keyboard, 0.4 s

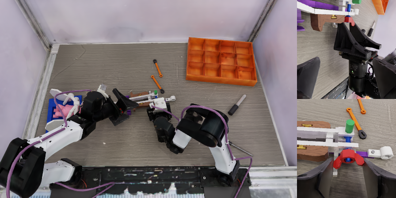R 29 919 483, -15 13 98, 98 -13 17, 50. L -92 845 424, 65 50 57, 49 -85 19, 89. Camera 962, -1 87 49, 100 2 0

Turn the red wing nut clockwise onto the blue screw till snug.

R> d1 w2 k3 e1 j14 x41
